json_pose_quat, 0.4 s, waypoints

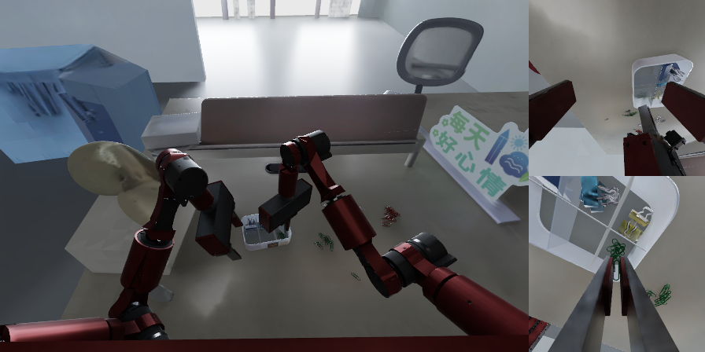R 524 -63 65, 0 0 -100, 65 -76 0, 7. L 448 72 127, 0 -34 -94, 100 1 0, 92. Base. Head 0 45. Camera 92 -5 717, 71 0 -71, -1 -100 -1
{"right": {"position": [0.524, -0.063, 0.065], "rotation": [0.001, -0.939, -0.345, 0.001], "gripper": 0.007}, "left": {"position": [0.448, 0.072, 0.127], "rotation": [0.122, 0.695, 0.698, -0.123], "gripper": 0.092}, "base": [0.000, 0.000, 0.000], "head": [0.000, 0.779]}

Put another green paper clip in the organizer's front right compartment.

{"right": {"position": [0.525, -0.060, 0.048], "rotation": [0.004, -0.939, -0.343, -0.002], "gripper": 0.002}, "left": {"rotation": [0.122, 0.694, 0.699, -0.122], "gripper": 0.091}, "base": [0.000, 0.000, 0.001], "head": [0.000, 0.777]}
